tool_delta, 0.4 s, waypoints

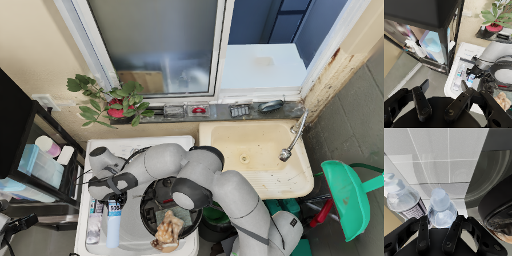R -369 1191 227, 2 90 -43, 100 -1 2, 60. L -548 815 109, -16 89 43, 93 0 36, 88. Camera 1406, 0 88 48, 100 0 0

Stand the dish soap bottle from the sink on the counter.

R485540335501516500460
